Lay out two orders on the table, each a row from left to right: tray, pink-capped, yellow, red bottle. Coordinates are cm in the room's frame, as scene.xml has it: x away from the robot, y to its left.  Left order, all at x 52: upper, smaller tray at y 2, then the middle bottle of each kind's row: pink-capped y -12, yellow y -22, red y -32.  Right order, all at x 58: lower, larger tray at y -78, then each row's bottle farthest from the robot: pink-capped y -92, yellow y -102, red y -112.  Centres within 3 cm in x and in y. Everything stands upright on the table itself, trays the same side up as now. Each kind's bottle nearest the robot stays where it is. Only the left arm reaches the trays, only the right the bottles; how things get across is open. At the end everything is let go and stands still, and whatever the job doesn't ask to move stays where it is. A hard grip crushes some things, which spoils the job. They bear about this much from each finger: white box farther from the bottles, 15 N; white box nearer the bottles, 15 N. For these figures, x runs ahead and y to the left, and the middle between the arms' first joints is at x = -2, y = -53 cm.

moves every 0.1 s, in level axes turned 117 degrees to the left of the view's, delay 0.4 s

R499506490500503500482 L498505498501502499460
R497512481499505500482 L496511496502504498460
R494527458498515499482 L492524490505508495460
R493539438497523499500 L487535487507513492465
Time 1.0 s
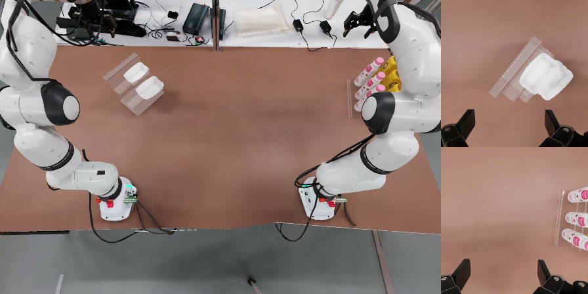C553 R500594400505600498448501415086e401549464 L627600644503600506454506411086e522549698

R490549423496533499500 L480547484511517489481
R489553416495540499500 L473554484512521487489
R489554414494545499500 L469557485513523486500
R489553414493548499500 L467557487513523485500
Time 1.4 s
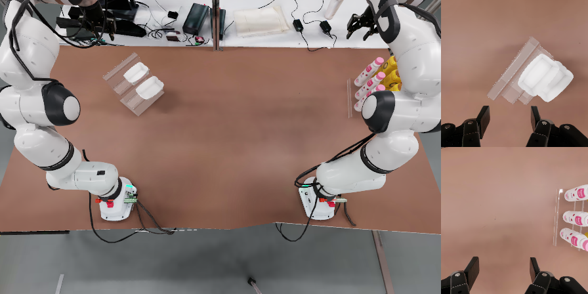C553 R499599392506600497439501421068e402550462 L627605641506600507450509414045e521549698

R489551414492549500500 L468557489513523485500
R489550414492549500500 L469556489513522485500
R491548412492546500500 L471554488512521485500
R493547409492544500500 L472551487511520486500
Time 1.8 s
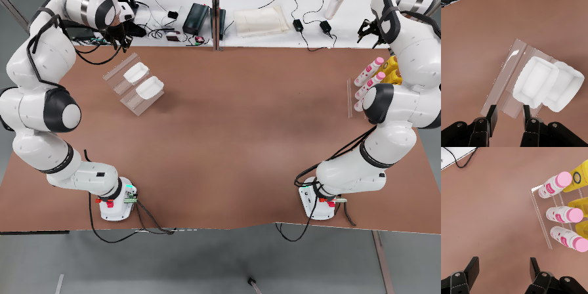C553 R496614370505600492414500449068e406553456 L622621633518597516437524426034e516547697

R495543412493536500500 L476543488509518487500
R498540417494530500500 L480536490508515489500
R502530434496519499500 L487525493506511491500
R506521449497510498500 L492517494504508493500
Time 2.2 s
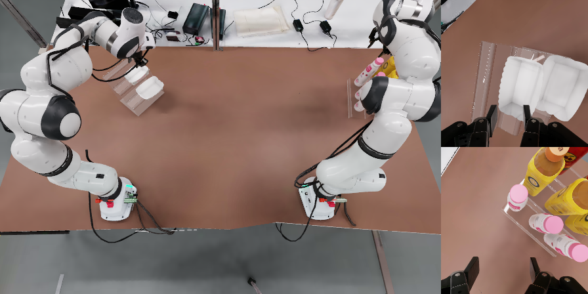C553 R491632346500599485400499496068e413561446 L615641627536591522426542448034e512546697

R508508470498505498500 L498509496502505495500
R508499485499503498500 L501503498500502496500
R507493494 L502500499500501497500
R506491499 L502499499
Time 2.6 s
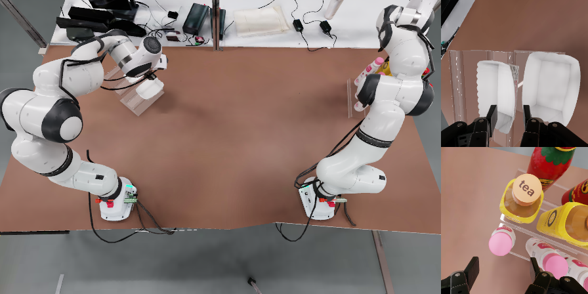C553 R487645324493598481403498524068e421574434 L608652623547585523423553464034e511546695

R504493500 L502499500
R503495500 L502499499
R502497499
R501499498
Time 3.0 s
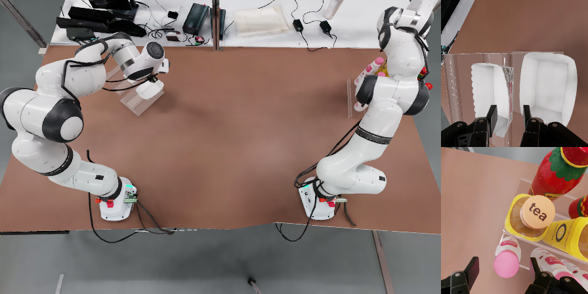C553 R488648318494598479403499526068e423579430 L607654623549584523423554467034e511546695

R501501498
R500502498
hold
hold
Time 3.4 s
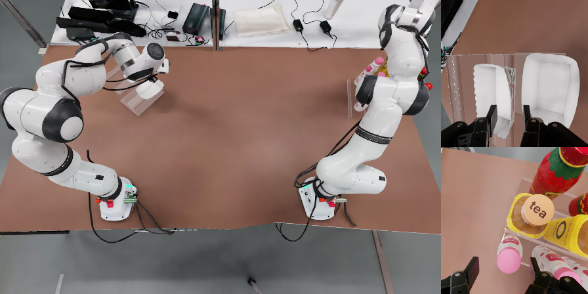C553 R489646319495598480404500527068e423580430 L608654623551583523424556467034e511546695

hold
hold
hold
hold
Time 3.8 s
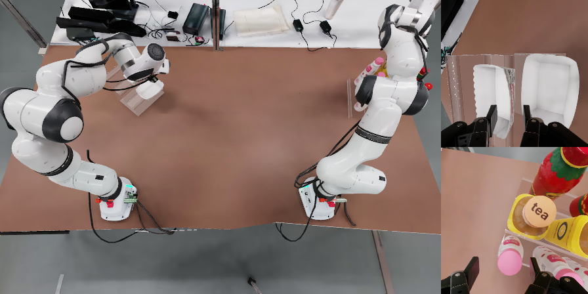C553 R489647318494598480404500528068e423581429 L608654622551583523424556467034e511546695

hold
R499503503 L504505504
R498506505 L508511507
R497516507 L513519510
R496525508 L517526512
R497530507 L520530511
R499530508 L520531509
R500523508 L518526506
R502516508 L515520504
